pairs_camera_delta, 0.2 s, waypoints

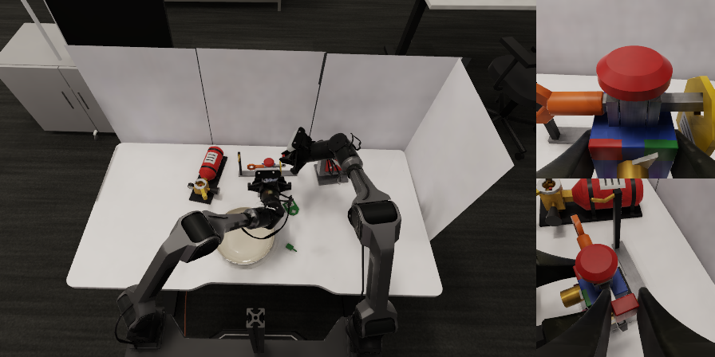R 54 -71 1050, -72 9 69, 38 -78 49, 17. L 3 -13 1104, -3 -55 84, 100 -2 2, 48. Camera 1028, 1 -55 -83

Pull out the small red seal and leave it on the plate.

R: position x=+1 y=+0 z=-4 rotation rx=-0.1 ry=-0.1 rz=-0.6 grip=-6 | L: position x=+0 y=+0 z=+0 grip=-11
